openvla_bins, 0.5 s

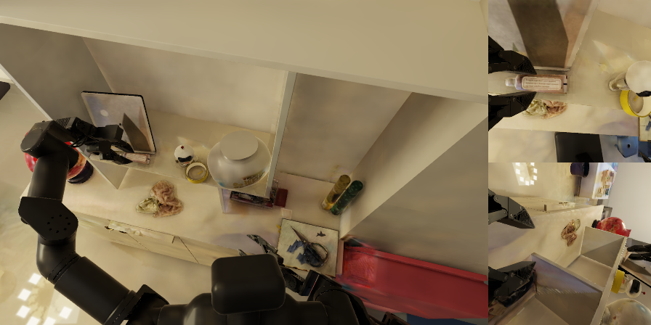R 3 314 1097, -69 -37 62, 53 -84 9, 59. L -433 -23 1065, 34 33 88, -8 94 -32, 30. Camera 1268, 0 -49 -87

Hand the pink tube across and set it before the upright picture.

129 129 127 128 128 128 148 130 131 136 128 128 128 41
